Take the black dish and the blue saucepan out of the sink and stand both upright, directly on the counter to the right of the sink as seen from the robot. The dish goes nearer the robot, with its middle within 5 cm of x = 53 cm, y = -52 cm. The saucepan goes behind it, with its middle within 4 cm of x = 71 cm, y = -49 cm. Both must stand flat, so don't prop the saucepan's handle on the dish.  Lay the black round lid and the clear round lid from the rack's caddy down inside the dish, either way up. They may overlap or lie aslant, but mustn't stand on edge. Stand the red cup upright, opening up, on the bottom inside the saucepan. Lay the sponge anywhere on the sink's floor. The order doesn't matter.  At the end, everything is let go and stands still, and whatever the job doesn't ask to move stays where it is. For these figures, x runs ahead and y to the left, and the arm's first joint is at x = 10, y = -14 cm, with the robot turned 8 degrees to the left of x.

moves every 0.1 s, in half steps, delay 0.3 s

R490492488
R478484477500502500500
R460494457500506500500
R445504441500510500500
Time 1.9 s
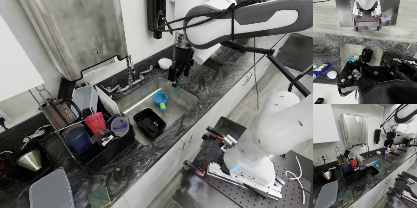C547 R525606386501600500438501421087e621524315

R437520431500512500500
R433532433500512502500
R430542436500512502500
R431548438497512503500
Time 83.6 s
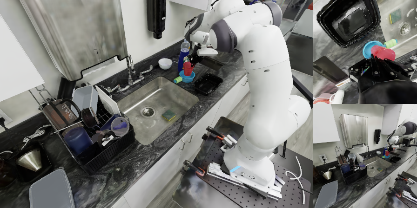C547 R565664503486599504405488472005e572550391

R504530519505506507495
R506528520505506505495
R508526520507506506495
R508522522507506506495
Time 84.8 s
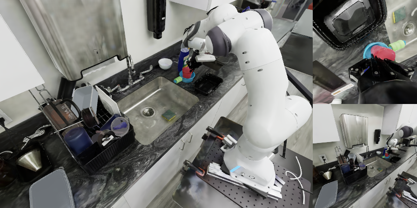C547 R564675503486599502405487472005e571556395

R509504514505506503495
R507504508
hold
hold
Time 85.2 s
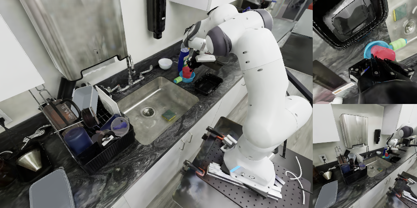C547 R565675505484599504405486473005e572557396

hold
hold
hold
hold
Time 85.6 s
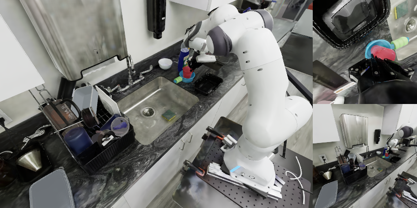C547 R565676506484598506405486474005e573557396

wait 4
R500498498500500500521
R500498498500500500521
R500498498500500500521
R500498498500500500512
hold
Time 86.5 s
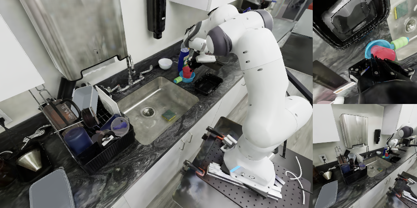C547 R565676506484598506405486474009e573557396

hold
hold
hold
hold
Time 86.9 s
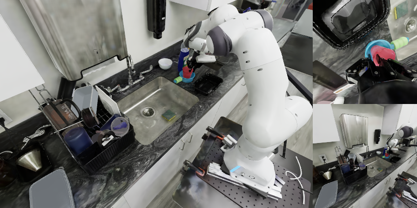C547 R565676506484598506405486474026e573557396

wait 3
R498474498
R497452495
R484432478498492500500
R472420457496484499500
R462428430492482498500
R457440413492484498500
R457454403489474496500
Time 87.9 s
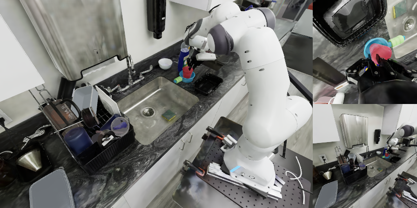C547 R564670506483598508405486473026e573554394

R460462398487464495500
R462464400487458495500
R464464402489456496500
R463464404488456498540
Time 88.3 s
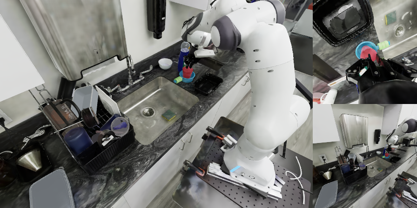C547 R556662497482598505408485464026e572546387

R461462404488458498540
R461462404488460498538
R463462406491462496530
R463462406491462496521
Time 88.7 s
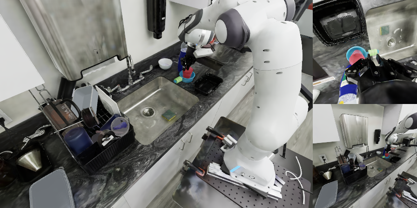C547 R549658485483599497417484446032e573540380

R463462406491464496512
R465460407491464496500
R466460409491464496500
R466460411491464496500
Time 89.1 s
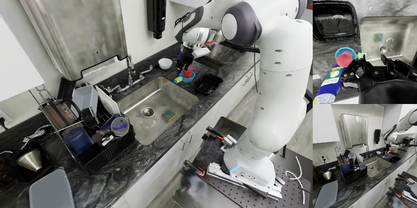C547 R541653472485598491428483433064e574535373

R467460413493466496500
R467460413493466496500
R469460414493466496500
R469458416493466494500
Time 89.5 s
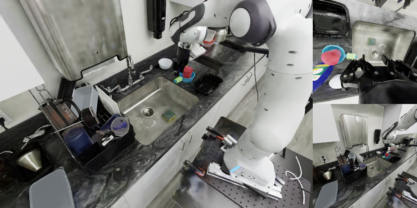C547 R533649459487598485441480422066e576531367

R468458418493466494500
R468458418493466494500
R470460420493466494500
R472460422493464494500
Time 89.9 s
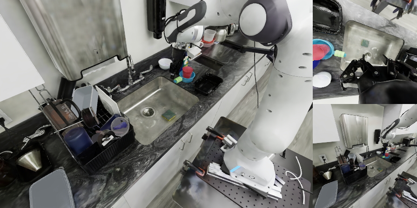C547 R526645446490598481454478414066e578527361

R472462422493464494500
R471462424495464493500
R469462426495466493500
R469462426495464493500
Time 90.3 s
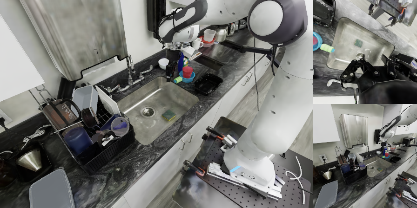C547 R518640434493597476470475408066e580525357

R468462428495464493500
R468464430495464493500
R465464433495462493500
R465466435495462493500
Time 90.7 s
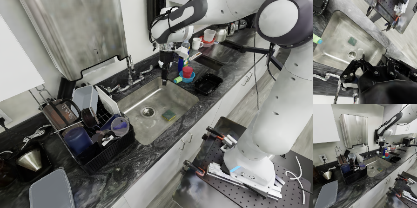C547 R510636421498596473486473405066e580524353

R460466438495460493500
R457466442495460493500
R455466443495460493500
R452468447495462493500
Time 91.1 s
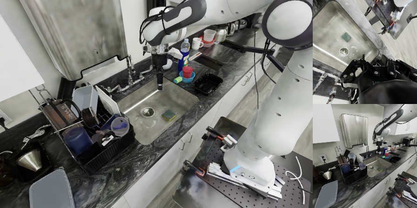C547 R503633408504595470504470405066e580523350

R449472450495466493500
R445476451496468491500
R440482455498470491500
R436488456498470491500
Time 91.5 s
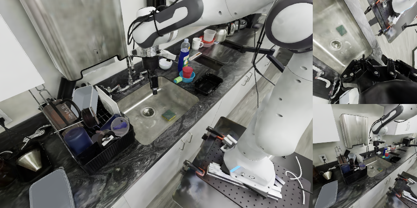C547 R496629395509594469523467408066e578523348

R433492457498470491500
R431494459496470491500
R429496460496468491500
R426498464496468491500
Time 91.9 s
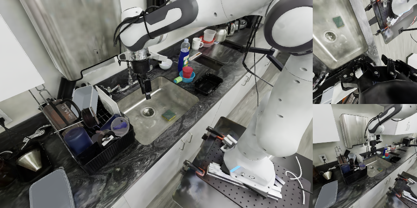C547 R487627384514594469536466413066e575524347

R422502465496468491500
R419504466498466491500
R419508468498464491500
R418510470496460491500
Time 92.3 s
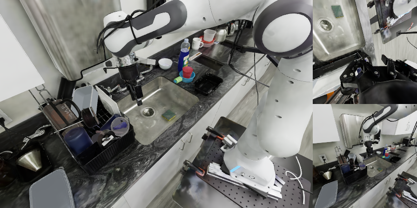C547 R477626374519593469549463421066e568527347

R420510473496458491500
R423510477498464491500
R430510485498472491500
R447508499500482492500
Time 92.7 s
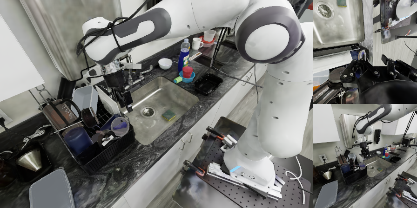C547 R467627364525592470562461432066e559532348

R454508505499488494500
R461506510501492494500
R465506509501492494500
R469508510502492492500
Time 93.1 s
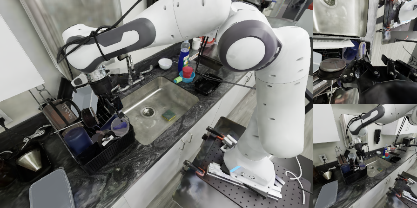C547 R458629358530591472570459442066e550538348

R475512513504492493500
R476514515504492493500
R482514517503494495500
R486516519501496494500
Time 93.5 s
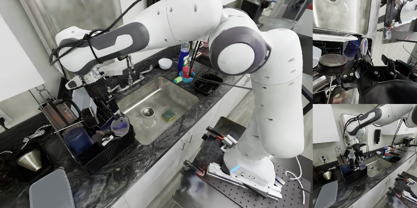C547 R454630356531591472572459445066e547541348

R490516520501496494500
R491514523503498495500
R492510521503498495500
R492506521503498495500
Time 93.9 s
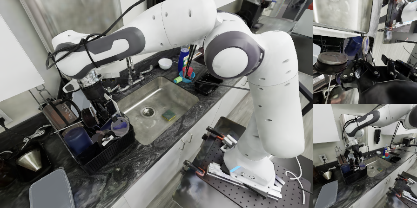C547 R452632355532591473574458447066e544543349

R492502521503498495500
R493502523503498495500
R495502523503500495500
R492500519
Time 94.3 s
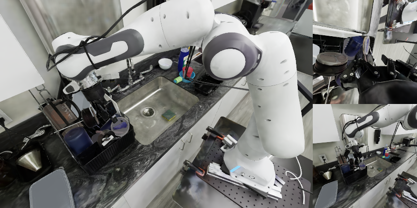C547 R452633355532591473574458447066e543544349

R491498514
R492494510
R495492505
R498494502
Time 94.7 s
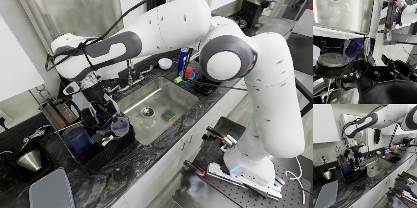C547 R452634356535590474573457447066e542546349

R500496498
R503498497
R503500497
R505500497
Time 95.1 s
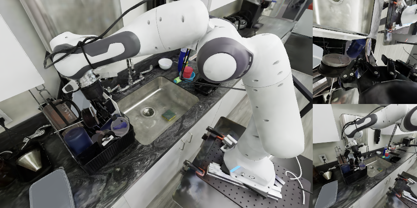C547 R451634358534590474573457447066e541547350

R504500499
R504500499
R504500499
R504500499
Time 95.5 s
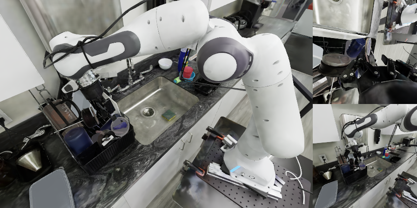C547 R451633357534590474573457447066e541547350

R504500499
R504500499
R502516498
R503528497500502500500
R501542496
R497550495502506502500
R495552495501504504500
R495550493
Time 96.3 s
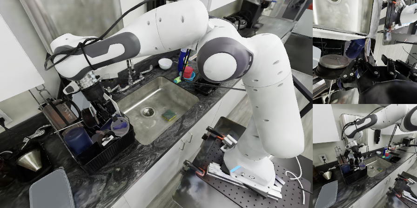C547 R452635357536590474572456447066e541547350

R498542491
R498538491
R495530493
R495524493
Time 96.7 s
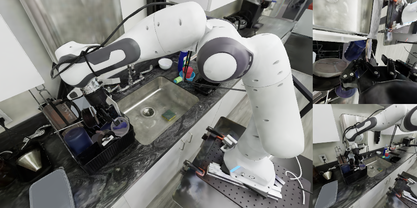C547 R453641356536589474571455446066e541547350

R493514496501502506460
R492508498501502506460
R490504500501502506460
R490502500501502506460
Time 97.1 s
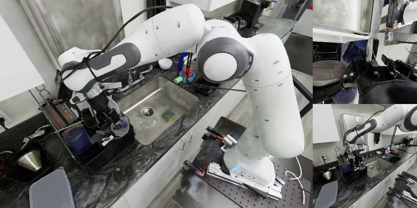C547 R455645355537589473571455446064e541547350

R490502500501502506460
R490502500501502506463
R494500499501502504472
R498498498500502502481
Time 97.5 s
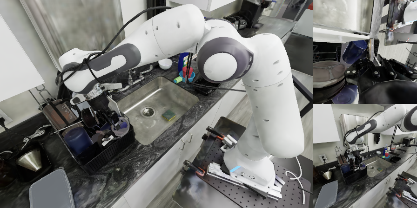C547 R454646355536589474571455446032e541547350

R498500498500502502484
R498500498500502502484
R498500498498500500484
hold
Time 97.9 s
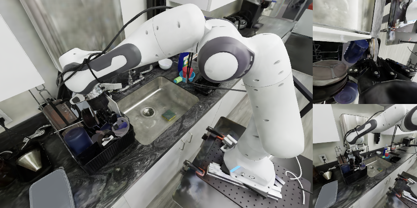C547 R453646355534590474571457445016e541547350

hold
hold
hold
R500484502
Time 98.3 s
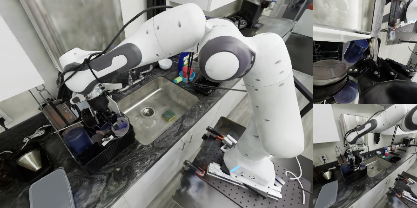C547 R453646355534590474571457445016e541546350

R498468502
R500436502
R503406503
R512386501
R518378500
R523396499
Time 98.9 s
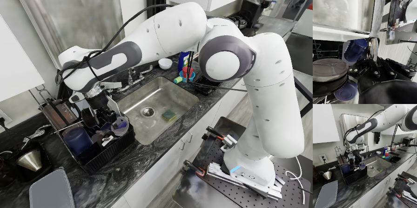C547 R453643355534590473572457445016e542545350

R523416497
R517448497
R513472499
R508488500
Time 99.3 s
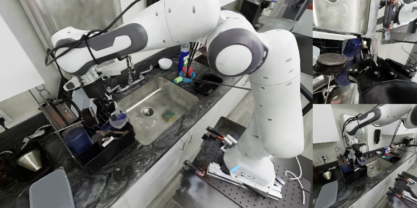C547 R455627355533591474572458445016e546541349

R506494501
R506496501
R506496501
R502496500
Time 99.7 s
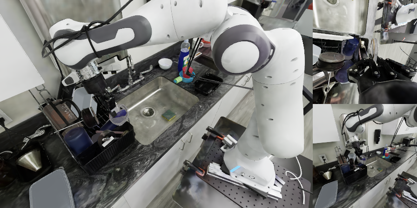C547 R456623354533591474572458445016e548539348

R500496500
R496496499
R494498501
R494500501
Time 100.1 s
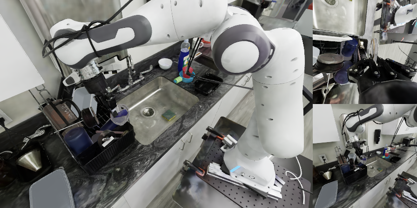C547 R457623355534590473571457445015e548539348

R496504501
R498506502
R500504502
hold
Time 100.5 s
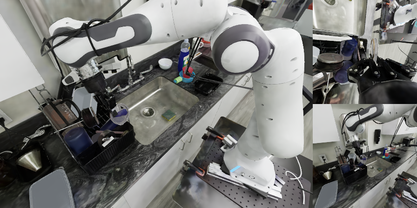C547 R457622354534590473571456445015e548540348

hold
hold
hold
hold
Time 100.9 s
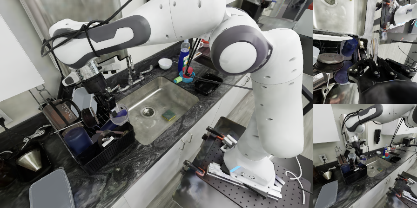C547 R456623354534590473571456445015e548540348

hold
R518490512506504501490
R536480524510508502490
R559474539516512501490
R579472550520516502490
R590482558522516505490
R593496563521516507490
R595512565525520507490
R594522567529522506490
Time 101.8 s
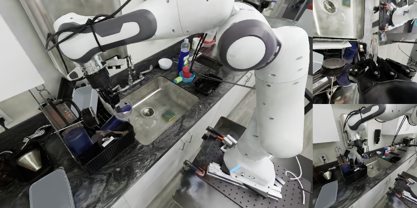C547 R462619360534591476567458439015e552536348

R593526565531524507490
R591528562529522508490
R589528562529522508490
R591528564527520508490
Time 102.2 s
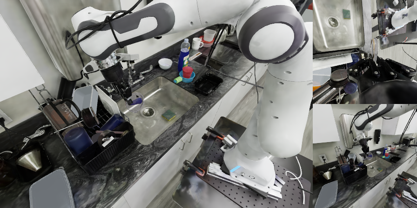C547 R473619370532593482561466428015e562530346

R590528566527520510490
R588526566527520510490
R586526565525518509490
R587526563525518509490
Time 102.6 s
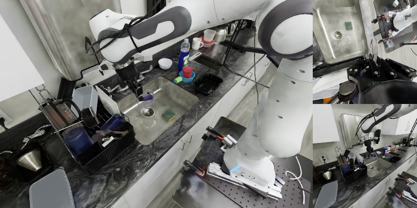C547 R483623379530595491552476418015e570526344

R585526563525518509490
R585526563525518509490
R585526561525518509490
R583526561527518510490
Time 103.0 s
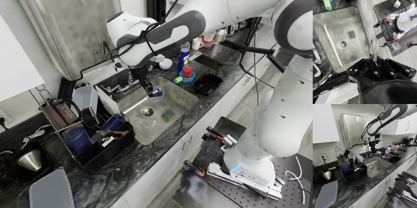C547 R494627390529596499544486411015e577523343

R583526561527518510490
R582524558525516509490
R582524558525516509490
R580524558525516509490
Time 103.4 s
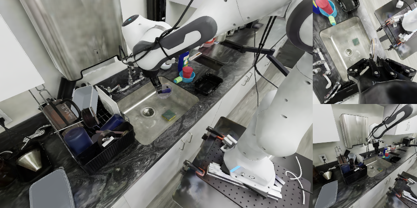C547 R505630400529596507534497406015e583521342

R580526558525516509490
R580526558525516509490
R578526557523516509490
R578524555523516509490
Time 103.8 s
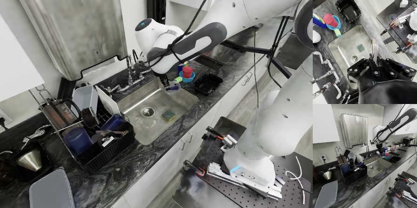C547 R515634411529594515525508403015e587520341

R576524555523516509490
R576524555525516509490
R574526555523514509490
R573526552523514509490
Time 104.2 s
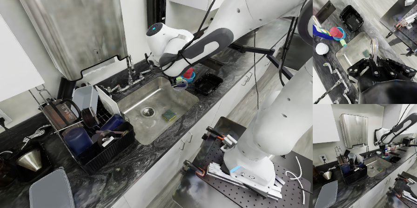C547 R526637421531592523515519403015e590520341

R573526552522514511490
R571528552522514511490
R571530552523516509490
R569532551523516509490
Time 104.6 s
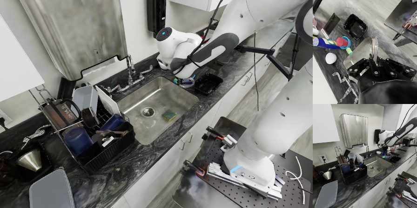C547 R537641431533589531505531405015e591520342

R564536553521516508490
R564540553521516508490
R562542554521516508490
R562544554523516509490
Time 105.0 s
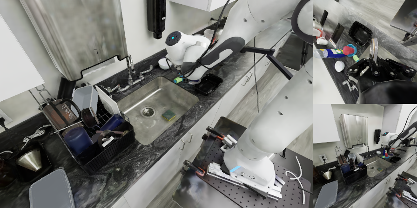C547 R549643441535585538495542410015e592520344

R561546552523516509490
R560548554523518509490
R558548553523518509490
R555548557523520507490
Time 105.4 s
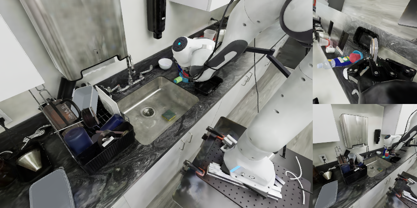C547 R559647451539580545486554417015e591521348

R553550560523518507490
R552552562521518508490
R550556562519514508490
R552560562515512507490
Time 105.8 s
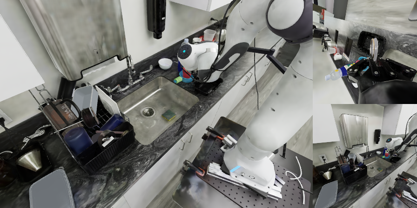C547 R570651459544574551476564427015e588523355

R553562560513510507490
R551566560513510507490
R549566557513510507490
R546568555513510507490
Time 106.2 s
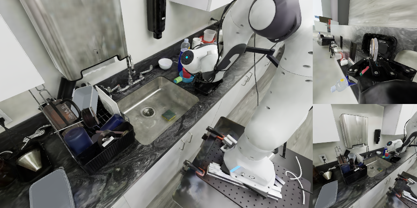C547 R579657469549568554468572438015e584527363

R539568547511508506490
R532564542509508506490
R520552529505504505490
R516546522505502505490
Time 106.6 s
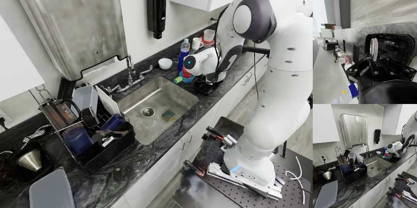C547 R588664478552564556463577448015e580532372

R513542517503500507490
R512538513503500507490
R510536508
R507534504
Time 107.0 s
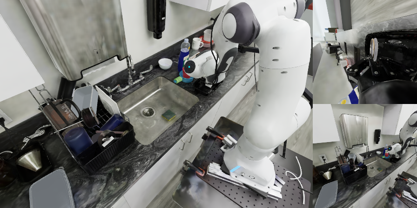C547 R592670483555561557460579454015e576538379

R506532501497496505490
R504530499495496505490
R505530497495496505490
R505530497495496505490
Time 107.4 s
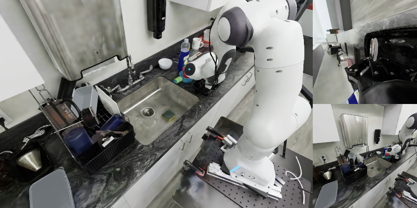C547 R594674485556559558459580457015e575541383

R503526495495496505490
R501522494493496505490
R500516492493494505490
R500512492493494505490
